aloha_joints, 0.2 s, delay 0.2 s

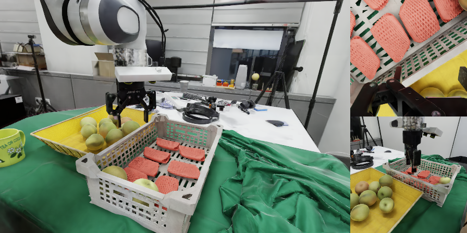R joints -10 10 11 -140 -3 150 -52, 488 15 150, 1 -1 -100, -84 55 -1, 81. Camera 93 -297 357, 86 38 -34, 42 -91 5
[-0.171, 0.174, 0.198, -2.449, -0.053, 2.624, -0.911, 0.92]

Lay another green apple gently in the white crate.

[-0.147, 0.313, 0.253, -2.241, -0.096, 2.536, -1.095, 0.98]
